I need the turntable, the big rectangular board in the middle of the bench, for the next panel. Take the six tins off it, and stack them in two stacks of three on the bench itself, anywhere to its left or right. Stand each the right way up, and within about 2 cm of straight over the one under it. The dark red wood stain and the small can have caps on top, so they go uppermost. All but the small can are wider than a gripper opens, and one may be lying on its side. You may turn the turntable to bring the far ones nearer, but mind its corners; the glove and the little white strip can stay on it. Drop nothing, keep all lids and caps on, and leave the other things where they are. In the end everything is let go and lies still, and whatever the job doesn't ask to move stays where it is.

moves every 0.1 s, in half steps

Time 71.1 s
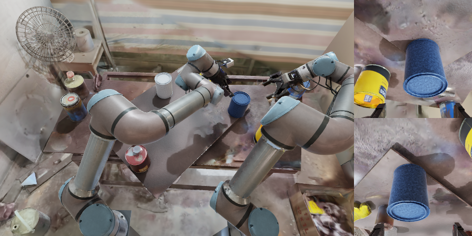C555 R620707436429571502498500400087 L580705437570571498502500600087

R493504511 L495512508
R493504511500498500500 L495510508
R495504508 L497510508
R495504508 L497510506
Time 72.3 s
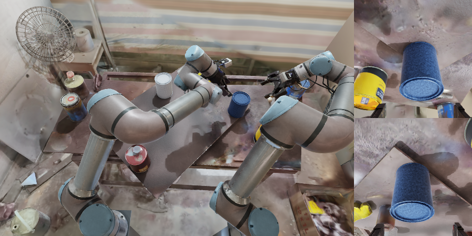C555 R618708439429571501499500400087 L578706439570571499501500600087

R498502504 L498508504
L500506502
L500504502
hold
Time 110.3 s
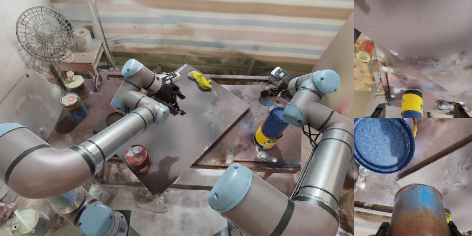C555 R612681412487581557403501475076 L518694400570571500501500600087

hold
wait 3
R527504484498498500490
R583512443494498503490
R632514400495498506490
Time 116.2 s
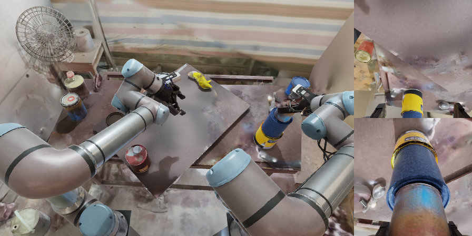C555 R631691398484582555403498475076 L518694400570571500501500600087

hold
R500498500
R500496500
hold
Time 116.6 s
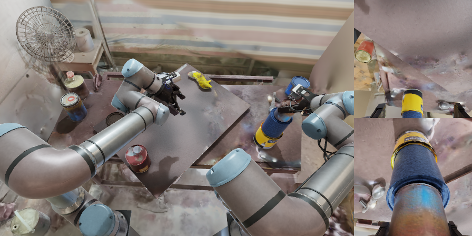C555 R631691398483582555403497475076 L518694400570571500501500600087

hold
hold
hold
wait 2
R500500500500500500514
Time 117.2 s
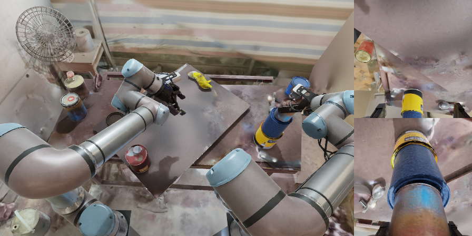C555 R631690398483582555403497475076 L518694400570571500501500600087

R500500500500500500512
R500500500502500500512
R500500500502500500512
R500500500502500500512
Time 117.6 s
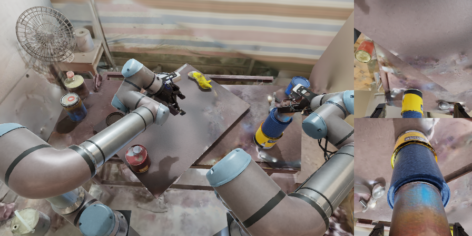C555 R631690398483582555403497475088 L518694400570571500501500600087

hold
hold
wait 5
R501488494
R505476486
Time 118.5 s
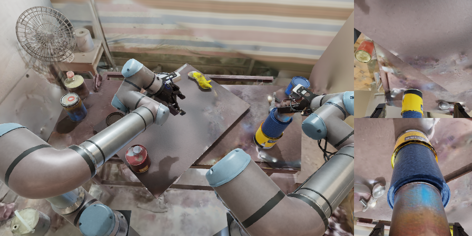C555 R631690398483582555403497475087 L518694400570571500501500600087

R509442469
R514412455
R509378443
R505352437
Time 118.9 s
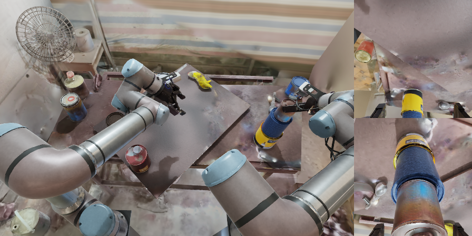C555 R633681393483582555403497475087 L518694400570571500501500600087

R486354451
R469364467
R468396481
R471426490
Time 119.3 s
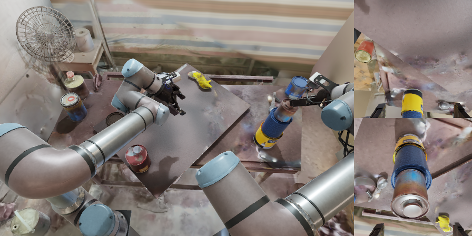C555 R630665388483582555403497475087 L518694400570571500501500600087

R480454496
R488474497
R492486499
R496494500
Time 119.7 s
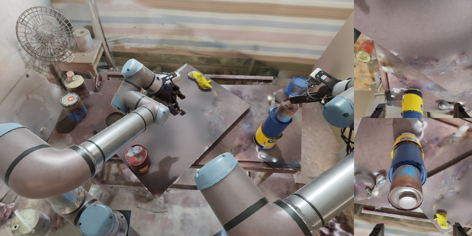C555 R629661388483582555403497475087 L518694400570571500501500600087

R498496500
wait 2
L492502505
L469508517500500502500
L437518534501500506500
L394532551501500508500
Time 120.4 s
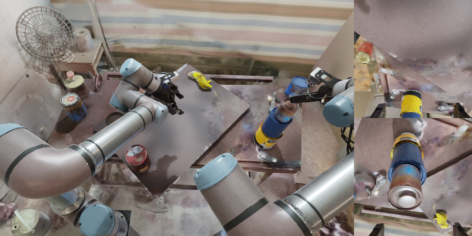C555 R628660388483582555403497475087 L514695401570572500501500600087

L349544565501500512500
L306554573501500512500
L267562574499502512500
L312548554499502508500
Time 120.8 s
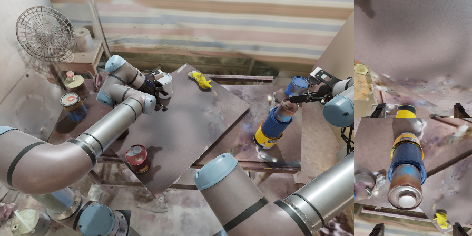C555 R628660388483582555403497475087 L493701410566575500501499600087

L289550546499502508500
L270550532
L237554519496502502500
L288542510
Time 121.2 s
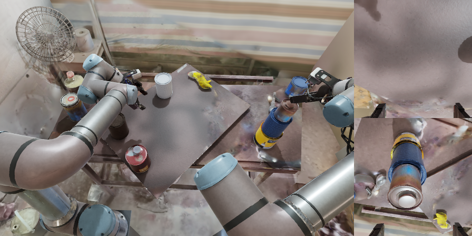C555 R628660388483582555403497475087 L470706414564577500501499600087

L277540495
L273538479497500494500
L260536462497500492500
L259534448499498488500
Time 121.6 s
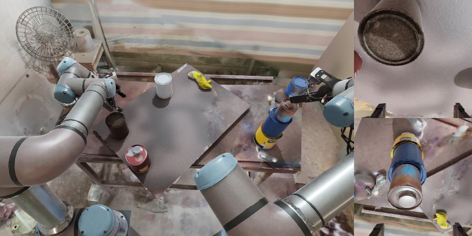C555 R628660388483582555403497475087 L443711414565576498502501600087

L276528439499498486500
L304522436501498486500
L343516443501498488500
L386512456501498490500
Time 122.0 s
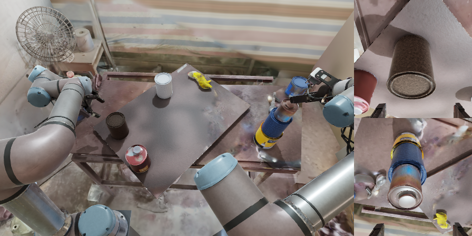C555 R628660388483582555403497475087 L414714406569572499501501600087

L427506470501498494500
L458504481
L479502490
L490502495
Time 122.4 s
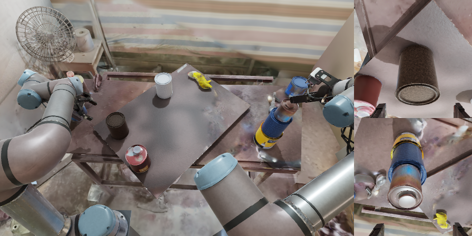C555 R628660388483582555403497475087 L408715403570571499501500600087

L496502498
hold
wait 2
R497502506500498500500
R486504521500494500500
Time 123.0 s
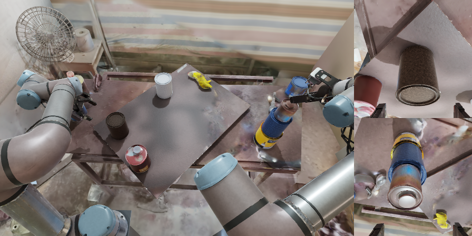C555 R628661388483582555403497474087 L407715403571571500500500600087

R468510547502486500500
R442518577502476500500
R411526610504464500500
R373536639506454499500
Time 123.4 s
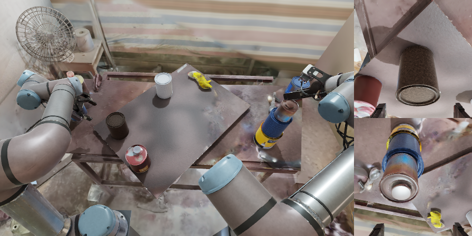C555 R624662394479581555405498468087 L407715403571571500500500600087

R331548661508446501500
R282560675508438501500
R317550638506450501500
R277560638506446501500
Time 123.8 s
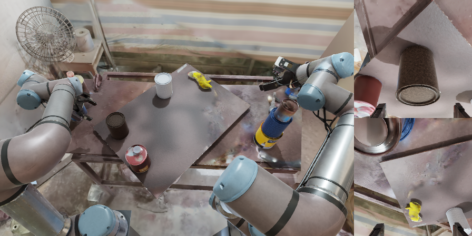C555 R601669415466579550416499445087 L407715403571571500500500600087

R234572629506440503500
R278558599506452503500
R225572594506444505500
R291554562504458504500
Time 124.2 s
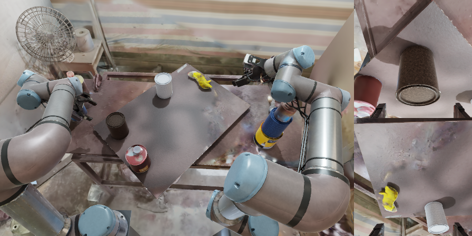C555 R573677429454578543430499428087 L407715403571571500500500600087

R232572555504450506500
R292556536504462504500
R227574523504452506500
R286558512504464504500
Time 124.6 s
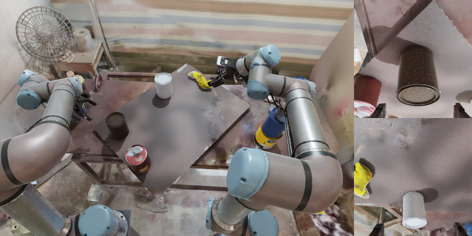C555 R544684434446576535445499417087 L407715403571571500500500600087

R222576492504454506500
R286558486502464504500
R228578461503454506500
R290560464502466504500
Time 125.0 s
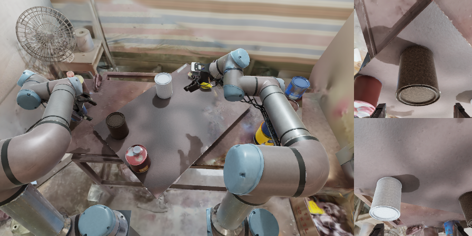C555 R519691433440575528458500409087 L407715403571571500500500600087

R240576436503458506500
R301558447502468504500
R260572418503460506500
R240582390503456506500
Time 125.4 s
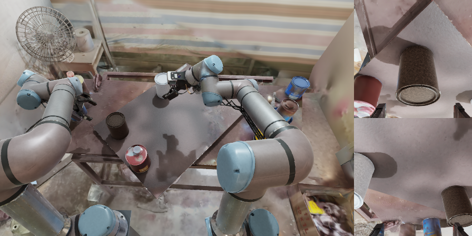C555 R488701426434573517475500403087 L407715403571571500500500600087

R289568406500464504500
R284572388500464504500
R301568383500466504500
R320564385500468504500
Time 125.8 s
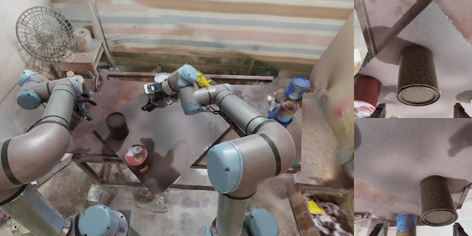C555 R461710413431572507490500401087 L407715403571571500500500600087

R357552404500474504500
R404534432500482502500
R442520459500490502500
R470510478
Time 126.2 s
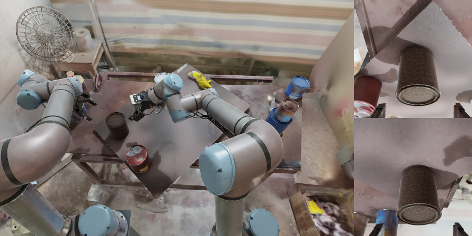C555 R448714404430571501498500400087 L407715403571571500500500600087

R485504489
R492502495
R496502498
hold
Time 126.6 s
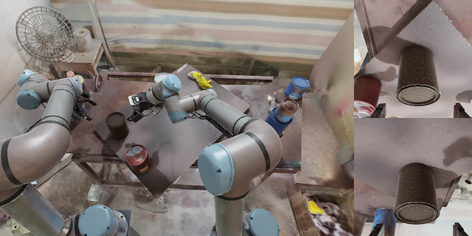C555 R446715403429571501499500400087 L407715403571571500500500600087

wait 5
R496508500 L506510499
R490520501 L512520499
R486530499 L516532501
R482538500 L522540498
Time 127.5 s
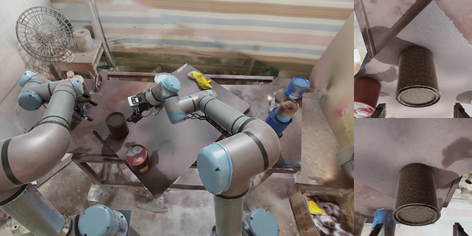C555 R445717403429571501499500400087 L408717403570571500500500600087

R480542500 L524544500
R480546498 L524546498
R480546498 L526548498
R480546498 L526548498
